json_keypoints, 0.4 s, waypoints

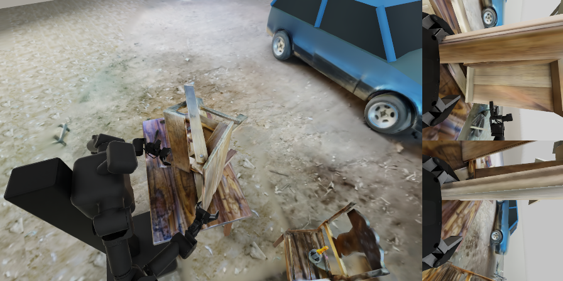R 473 -154 193, 77 60 -21, 61 -79 -1, 107. L 345 255 213, 75 -63 -21, -64 -77 -1, 107. Camera 288 -632 1431, 23 61 -76, 94 -35 0
{"right": {"points": [380.0, -225.3, 218.7, 434.1, -103.5, 193.7, 511.4, -203.8, 192.6]}, "left": {"points": [254.5, 330.1, 238.1, 304.1, 206.5, 212.4, 385.3, 303.6, 214.2]}}

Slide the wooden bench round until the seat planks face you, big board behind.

{"right": {"points": [427.4, -250.6, 220.5, 477.3, -127.4, 195.3, 557.4, -223.2, 195.0]}, "left": {"points": [231.8, 293.5, 236.5, 276.0, 167.8, 210.9, 361.2, 261.4, 211.3]}}
